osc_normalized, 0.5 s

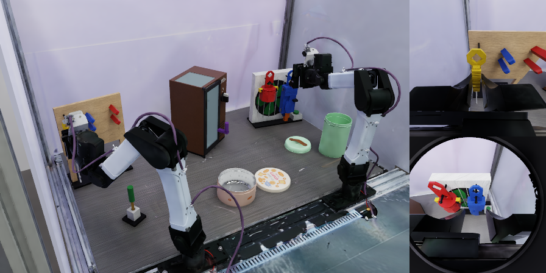R 464 -429 242, 95 -18 -26, -18 -98 0, 57. L 458 519 236, 98 9 16, 9 -100 0, 19. Camera -624 606 853, 75 -40 -52, -47 -88 0

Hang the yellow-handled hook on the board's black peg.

[0.000, 0.000, 0.000, 0.000, 0.000, 0.000, -0.33, 0.041, -0.010, 0.009, 0.009, -0.018, -0.010, 1.00]
